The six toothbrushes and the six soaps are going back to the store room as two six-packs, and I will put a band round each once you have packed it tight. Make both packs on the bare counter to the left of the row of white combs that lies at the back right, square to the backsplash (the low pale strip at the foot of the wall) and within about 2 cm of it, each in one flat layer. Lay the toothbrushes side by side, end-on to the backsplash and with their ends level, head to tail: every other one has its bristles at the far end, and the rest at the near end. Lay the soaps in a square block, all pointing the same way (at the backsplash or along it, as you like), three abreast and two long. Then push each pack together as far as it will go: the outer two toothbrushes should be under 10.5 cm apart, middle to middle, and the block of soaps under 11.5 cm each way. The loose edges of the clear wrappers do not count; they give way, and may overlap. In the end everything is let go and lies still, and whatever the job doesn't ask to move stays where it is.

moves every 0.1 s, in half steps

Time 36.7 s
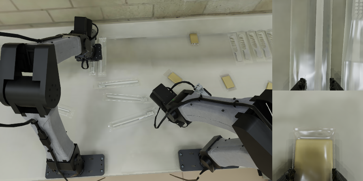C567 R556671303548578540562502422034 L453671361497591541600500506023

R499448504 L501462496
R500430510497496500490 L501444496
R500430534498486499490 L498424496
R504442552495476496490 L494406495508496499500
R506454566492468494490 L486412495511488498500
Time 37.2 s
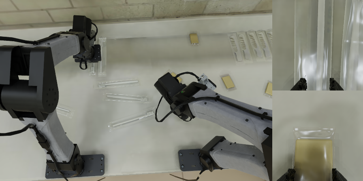C567 R557661309546578542565503424034 L453667357497593537600501506023

R497458582494462495490 L480430490513482499500
R482458589500460500490 L476452485511478498500
R474464600503458502490 L465468470508470499525
R473472607504456505490 L457474461507466500525
R475478605504458505490 L456470468510464500513
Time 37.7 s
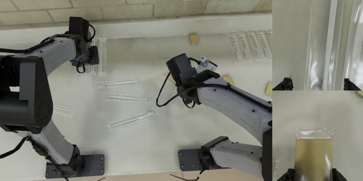C567 R559657322540579546578496438034 L451663351494593537599501515047

R473482611505456506490 L450464470513462502500
R470480619508454506490 L447464471514458501500
R469480616510456507490 L449466472514460501500
R468476621511456508490 L449466472516460502500
R469474624513454509490 L447466471515458503500
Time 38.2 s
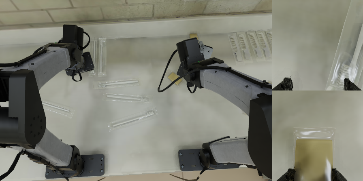C567 R559658336531581550589494454034 L445662342487592536595501531047

R471474620513456509490 L449468475515460503500
R471478620514456508490 L447466474516460505500
R470482622514454508490 L445470467515458503500
R470482619514456508490 L448470466515460503500
R471486620516456509490 L446470468514460505500
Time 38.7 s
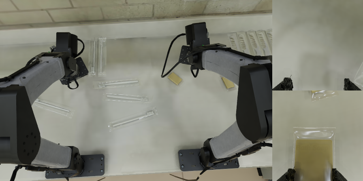C567 R559660354517582554597495476034 L438661333478591535586501551047

R472486623516456509490 L447472464514460505500
R472488616516458509490 L448476462511460505500
R472490616516458509490 L444476451511456505500
R473490614516458509490 L439476445511452505500
R477506599517466507490 L433476433508448506500
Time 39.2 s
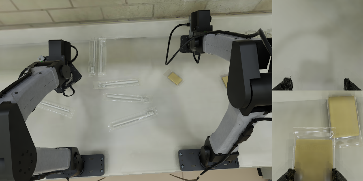C567 R559663371505583556600497496034 L431659325469589533574500568047

R479524579517476507490 L432478430507446508500
R479532559514484508490 L432478427507446508500
R480524557514488508490 L436482425505448506500
R481502556517490507490 L450482443505458506500
R483494550517492507490 L457482451504464508500
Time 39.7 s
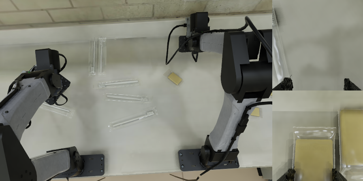C567 R559671376502582557600497502034 L421658314460588525554500584047

R484494543514494508490 L460484456504466508500
R483496540511494508490 L457484454504466508500
R484496538510494507490 L460484456502470507500
R484498535508494509490 L466484462502474507500
R485498534508494509490 L470486466502476507500
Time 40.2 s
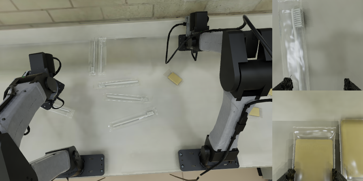C567 R559671379501581559600497502034 L417657308456587521542500591047

R485498534507494508490 L473486470502478507500
R485498531507494508490 L474486471502480507500
R485498531507494508490 L474484471502480507500
R484500528507494508490 L474486471502480507500
R484500528507494508490 L476486475502484507500
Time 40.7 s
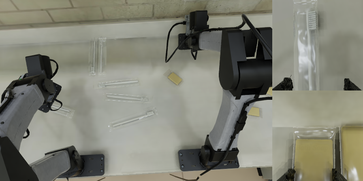C567 R558671380501580559600497502034 L415657305454587518536500593047

R485498527507494508490 L481488479502486507500
R485498524507494508490 L485486484502488507500
R485498524507494508490 L485486487502490507500
R485500524505494506490 L485486487501490506500
R487498521505496506490 L485486487501490506500
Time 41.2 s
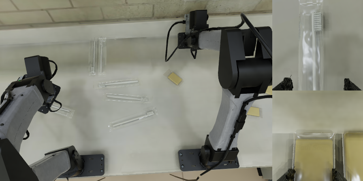C567 R558671382500580560600498503034 L414657304453587517534500594047

R491498513504496505490 L488488489501492506500
R494498505 L490490493502494504500
R496498505 L494494498
R498498503
hold
